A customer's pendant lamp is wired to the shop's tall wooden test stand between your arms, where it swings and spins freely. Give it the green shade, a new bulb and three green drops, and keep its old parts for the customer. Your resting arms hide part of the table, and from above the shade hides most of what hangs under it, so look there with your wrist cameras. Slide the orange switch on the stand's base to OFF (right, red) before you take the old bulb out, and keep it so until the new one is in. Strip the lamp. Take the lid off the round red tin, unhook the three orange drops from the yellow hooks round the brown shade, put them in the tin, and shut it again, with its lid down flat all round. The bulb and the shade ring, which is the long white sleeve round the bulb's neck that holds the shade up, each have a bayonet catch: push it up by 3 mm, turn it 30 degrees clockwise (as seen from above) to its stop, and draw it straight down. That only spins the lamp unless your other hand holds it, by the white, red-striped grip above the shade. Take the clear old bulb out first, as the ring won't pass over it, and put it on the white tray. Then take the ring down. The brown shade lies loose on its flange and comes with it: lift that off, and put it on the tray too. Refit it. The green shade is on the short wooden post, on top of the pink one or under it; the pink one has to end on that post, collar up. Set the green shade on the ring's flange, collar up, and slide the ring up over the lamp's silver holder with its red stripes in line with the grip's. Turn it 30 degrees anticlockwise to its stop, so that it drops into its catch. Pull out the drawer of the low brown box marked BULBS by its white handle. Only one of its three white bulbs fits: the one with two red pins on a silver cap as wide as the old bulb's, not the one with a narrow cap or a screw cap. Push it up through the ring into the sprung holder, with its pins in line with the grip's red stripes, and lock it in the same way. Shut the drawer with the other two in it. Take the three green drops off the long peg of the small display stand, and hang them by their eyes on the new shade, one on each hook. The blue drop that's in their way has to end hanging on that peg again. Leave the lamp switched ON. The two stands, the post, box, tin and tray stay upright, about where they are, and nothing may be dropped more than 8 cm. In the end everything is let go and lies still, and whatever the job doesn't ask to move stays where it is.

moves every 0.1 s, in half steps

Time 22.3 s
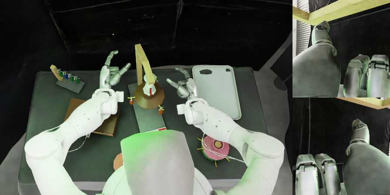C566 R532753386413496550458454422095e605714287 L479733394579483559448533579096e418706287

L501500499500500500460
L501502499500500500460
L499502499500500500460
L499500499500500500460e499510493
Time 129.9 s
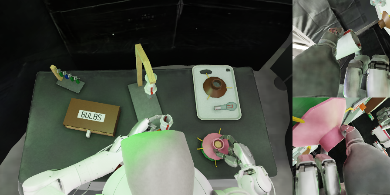C566 R585774308437567540446500416049e596723191 L524754324598518508490516598040e413727258

R500500500500500500488
R500500500500500500488
R500478500
R500456500
R499440499
R499430499
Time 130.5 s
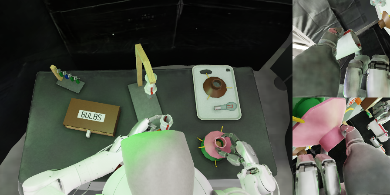C566 R585764308437567541446500416049e596720189 L524754324598518508490516598040e413727258

R500458500
R500492500
hold
hold
R456498502501486493490e517496508
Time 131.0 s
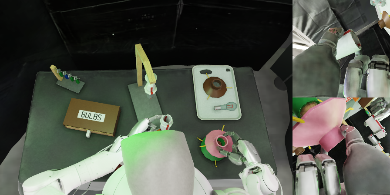C566 R583761308437567539448501415049e597719189 L524754324598518508490516598040e413727258

R380492499506460477490e548486522
R371490491508456477490e553484527
R441494492504478490490e526492514
R489498497
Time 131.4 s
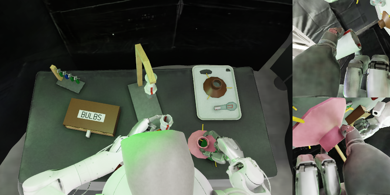C566 R565759307438573528468509406049e605717193 L524754324598518508490516598040e413727258

hold
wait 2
R492504503500498503490e504502507
R469512509501496507490e516508521
R444524512502492513490e530510538
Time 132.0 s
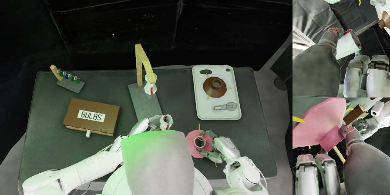C566 R560761308434571527470508405049e607718196 L524754324598518508490516598040e413727258

R428536508499490516490e541510552
R428546499496490513490e546506562
R436554488493490507490e546502562
R452556481492492503490e539498558
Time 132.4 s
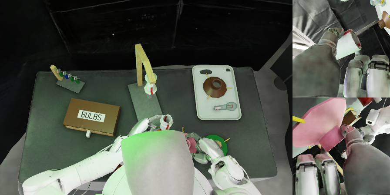C566 R545772307427566519476502403049e616719207 L524754324598518508490516598040e413727258

R470548482493494501490e530496546
R486530489e519496530
R496510496e507498510
hold
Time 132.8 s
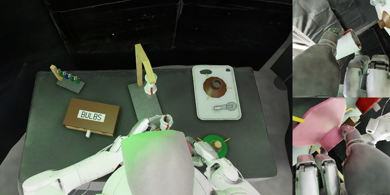C566 R543777305427566516478500402049e619718213 L524754324598518508490516598040e413727258

hold
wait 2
R497514500e493510501
R487542499e480528503
R482546499e477532506
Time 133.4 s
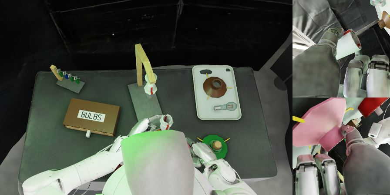C566 R541783304427566516478500402049e617721213 L524754324598518508490516598040e413727258

R489520500e489516503
hold
hold
hold
hold
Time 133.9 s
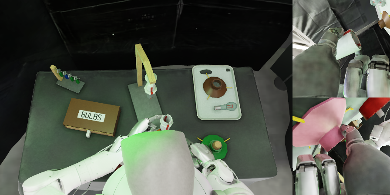C566 R540784304427566516478500402049e616723213 L524754324598518508490516598040e413727258

R500500500499500499523
R500500500499500499523
R500500500500500500515
hold
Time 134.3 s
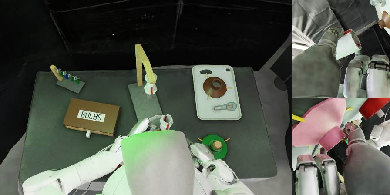C566 R540784304427566516478500402066e616722213 L524754324598518508490516598040e413727258

hold
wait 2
R503484500
R507468499
R511456497
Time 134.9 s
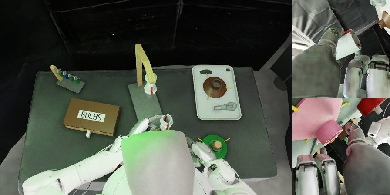C566 R541779304427566517478500403067e618720213 L524754324598518508490516598040e413727258

R513448496
R507472496
R501496499
hold
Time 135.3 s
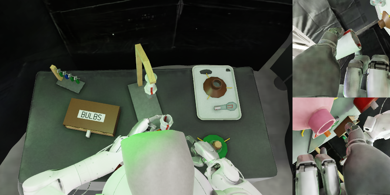C566 R542774304427566516478500402067e620716212 L524754324598518508490516598040e413727258

hold
R504496501e499500496
R514482508506504503500e491498480
R530464515513508504500e481498462
R548454517514512503500e474492446
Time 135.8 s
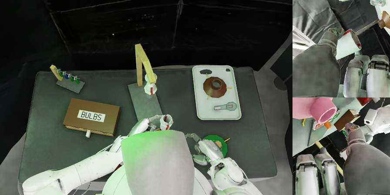C566 R547768307427564523474505404067e618715207 L524754324598518508490516598040e413727258

R565452511514514500500e470486439
R574454505516514496500e467480439
R572462498513512493500e468478444
R561472493508510491500e474478455
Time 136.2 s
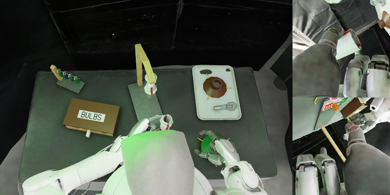C566 R562759308432563537465516408067e612712196 L524754324598518508490516598040e413727258

R537484491504506493500e484484473
R513494496e494494489
hold
hold
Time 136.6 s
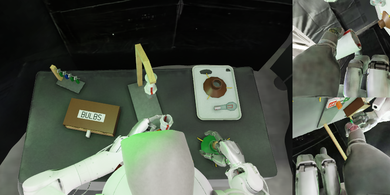C566 R565758307434565539464518408067e609711193 L524754324598518508490516598040e413727258

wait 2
R523512503499504501500e486510494
R574542505496516504500e455534483
R617572498490530510500e419558477
R623586481487534521500e398570484
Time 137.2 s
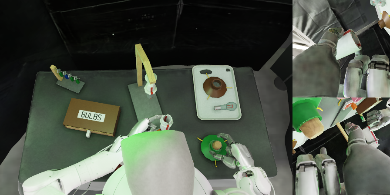C566 R583769306436563544450511414067e599718190 L524754324598518508490516598040e413727258

R595580467489532528500e401564495
R549552473494522523500e432540500
R517520489499510510500e473516502
R504502499
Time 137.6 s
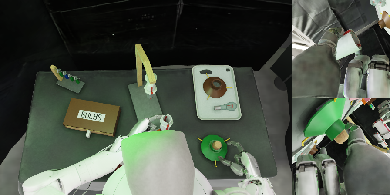C566 R593778302435557550439501421067e587726190 L524754324598518508490516598040e413727258

hold
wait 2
R483508514e499508507
R451520539e490524521
R444520543e487528524
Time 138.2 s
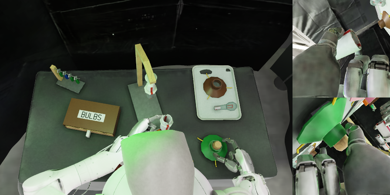C566 R586781307435557550439500421067e586729192 L524754324598518508490516598040e413727258

R470508521e493514513
R494500506
hold
hold
hold
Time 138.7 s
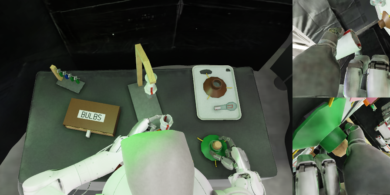C566 R584781309435557551439501421067e585730193 L524754324598518508490516598040e413727258

R500500500500500500466
R500500500500500500466
R500500500500500500487
R500500500500500500489
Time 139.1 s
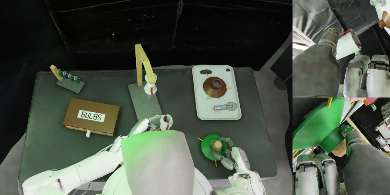C566 R584781309435557551439501421048e585730193 L524754324598518508490516598040e413727258

R500500500500500500489
R500500500500500500489
R500480500
R500460500
R501444499
R500436497
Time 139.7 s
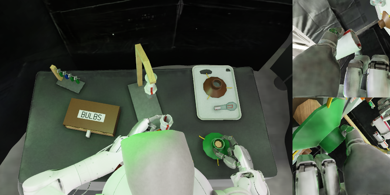C566 R584772309435557551439501421048e585727190 L524754324598518508490516598040e413727258

R499430499
R500424500
R500456500
R499490499
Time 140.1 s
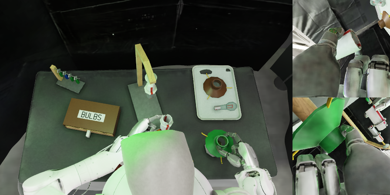C566 R584760309435557551439501421048e586725188 L524754324598518508490516598040e413727258

hold
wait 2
R482488513501492507490e513510513
R438456546507470521490e541530549
R396416571513444535490e574548593
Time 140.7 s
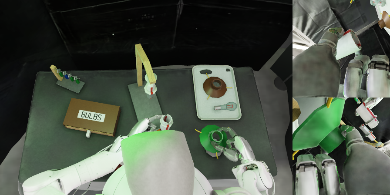C566 R575754315422547541453497412048e592728195 L524754324598518508490516598040e413727258

R382382566514428537490e591544624
R396370540513424530490e590524631
R427388515510436518490e576504614
R460428503506460508490e547494572
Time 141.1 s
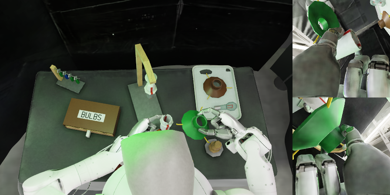C566 R556730321404528500500499400048e608733218 L524754324598518508490516598040e413727258

R486472500501484501490e519496530
R499496499
hold
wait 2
R494496503501498501490e501500507
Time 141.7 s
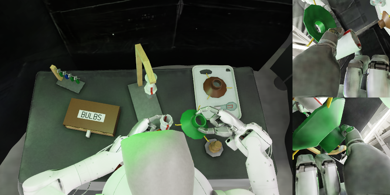C566 R554728321404528495505499400048e610732222 L524754324598518508490516598040e413727258

R476488507503492500490e506502523
R455478512504486501490e512502545
R439470513506480500490e517500562
R429466515508474497490e522494578
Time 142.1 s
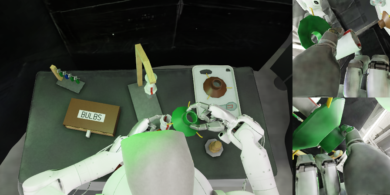C566 R544723323405528484517503402048e613732232 L524754324598518508490516598040e413727258

R425468510508472494490e525484586
R427472506508474489490e526474588
R438478503507476484490e526464585
R449486503504478482490e527454580
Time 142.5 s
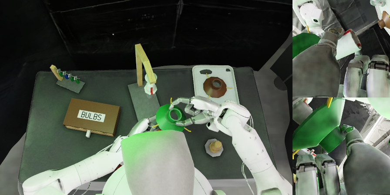C566 R529718324413537467537505407048e618726250 L524754324598518508490516598040e413727258

R465496504504482479490e526448571
R479502507503486477490e523446556
R490504507501492479490e520450545
R499506507503496483490e517456528
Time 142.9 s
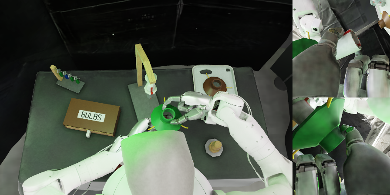C566 R525719325423551460545499411048e623716261 L524754324598518508490516598040e413727258

R503506508501498487490e511466520
R504502507501500493490e507480510
Re503492503
hold
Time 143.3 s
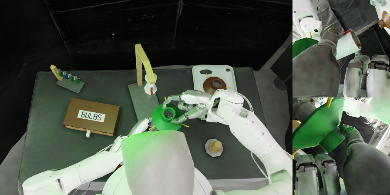C566 R525720326426554461546498411048e624712263 L524754324598518508490516598040e413727258

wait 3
R500530503e497508497
R499584501e491522492
R497594494e490524487
R499550496e494512494
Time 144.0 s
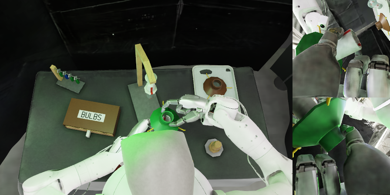C566 R525731326425553461546500411048e623715262 L524756324598519507489517598040e413727258

R503528497499500493490 L503488503
R503512500 L503492503
R503512500 L503494500
R503512500 L503494500
R503514500 L501496501
R503514500 L501496499
R503514500 L501498499
R504514499
R501504499504500482490
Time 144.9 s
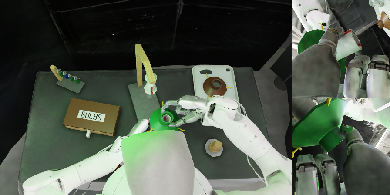C566 R524732326426555461546499411048e623715262 L524755324598518508489516598040e413727258

R497492500510498467490
R499496501507500476490
L497514497
L497512497
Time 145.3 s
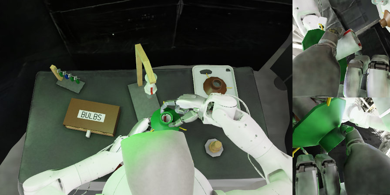C566 R524731326434565463546496411048e623713264 L524754324598517508490515598040e413727258

L499508499
L499504501
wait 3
R501502501
R500506500
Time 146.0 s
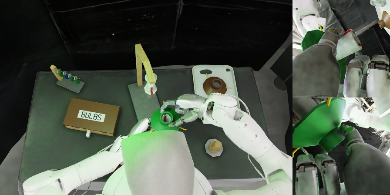C566 R524732326434565463546496411048e623713264 L524754324598518508490516598040e413727258

R501508499
R501508499
R500506500
R500506500
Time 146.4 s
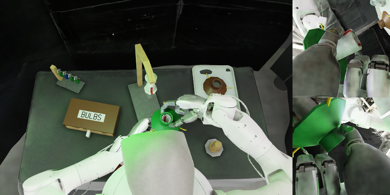C566 R524733326434565463546496411048e623714264 L524754324598518507490516598040e413727258

R500506500
R500506500
R500508500
R501506499
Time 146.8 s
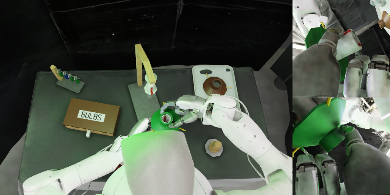C566 R524734326434565463546496411048e623714264 L524754324598518508490516598040e413727258

R501504499
hold
hold
hold
R500502500500498500525
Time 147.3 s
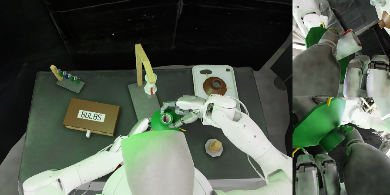C566 R525734326434565463546496411050e623714264 L524754324598518508490516598040e413727258

R500500500500498500525
R500500500500500500515
hold
hold
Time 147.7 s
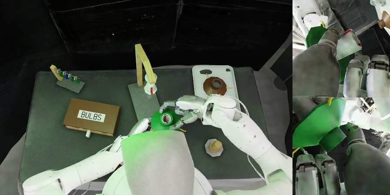C566 R525734326434565463546496411067e623714264 L524754324598518508490516598040e413727258

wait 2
R506484503
R513468507
R517454511
R521448513
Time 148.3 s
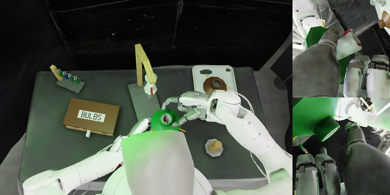C566 R527727328434565463546496411067e624712264 L524754324598518508490516598040e413727258

R513470507
R504494501
hold
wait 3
R507508504500504500500e501502493
